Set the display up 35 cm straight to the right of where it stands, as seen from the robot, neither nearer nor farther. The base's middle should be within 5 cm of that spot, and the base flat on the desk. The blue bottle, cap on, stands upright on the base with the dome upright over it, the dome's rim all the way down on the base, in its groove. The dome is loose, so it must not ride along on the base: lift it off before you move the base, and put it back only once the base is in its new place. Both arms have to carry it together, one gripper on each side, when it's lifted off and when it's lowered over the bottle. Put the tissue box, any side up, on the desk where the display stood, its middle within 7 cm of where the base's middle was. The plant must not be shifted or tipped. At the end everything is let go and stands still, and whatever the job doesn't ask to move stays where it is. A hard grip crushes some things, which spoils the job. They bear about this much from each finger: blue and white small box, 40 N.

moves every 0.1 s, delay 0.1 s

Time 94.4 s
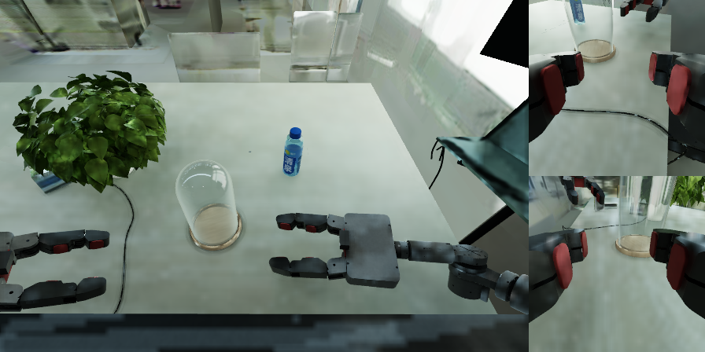C549 R508662328403519517518499598106e646616253 L397654311587541528531500405106e319566229 E500549

B518489500
B518489500
B518490500
B518490500
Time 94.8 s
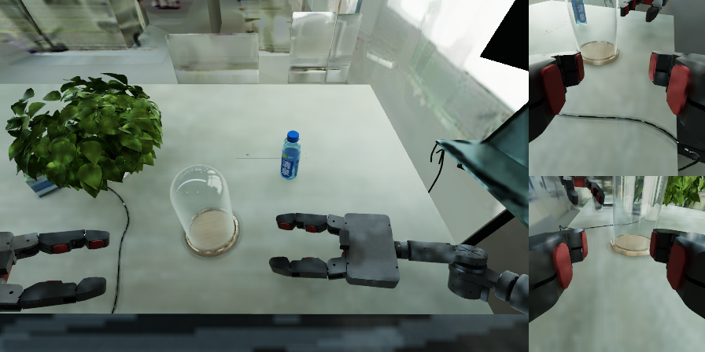C549 R508662328403519517518499598106e646616253 L397654311587541528531500405106e319566229 E500549

B518490500
B517490500
B517489500
B517489500
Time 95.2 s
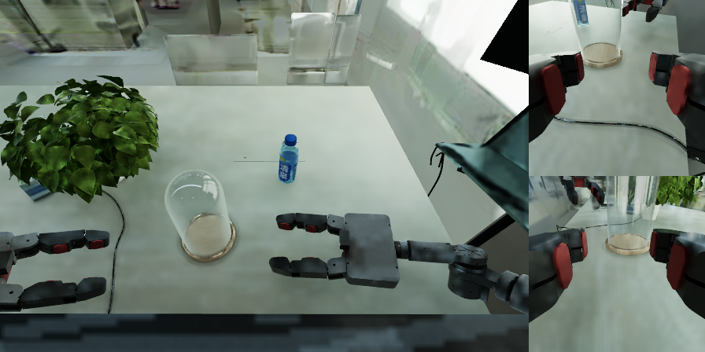C549 R508662328403519517518499598106e646616253 L397654311587541528531500405106e319566229 E500549

B518489500
B518490500
B518490500
B518490500
